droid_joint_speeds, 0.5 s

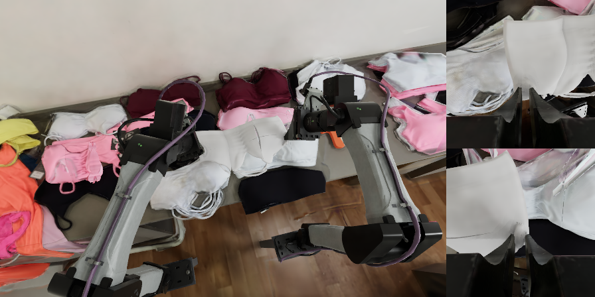R joints -11 83 84 -63 -21 4, 316 -249 218, 49 26 -83, -8 -94 -35, 13. L joints -27 91 92 -54 7 -31, 328 41 230, 47 -38 -80, -7 -92 39, 9. Camera 51 31 802, 42 -10 -90, -22 -97 0

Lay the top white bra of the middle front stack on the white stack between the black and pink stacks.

[-0.40, 0.25, 0.26, -0.13, -0.16, -0.33, 1.00, -0.25, 0.39, 0.46, -0.04, -0.13, -0.15, 1.00]
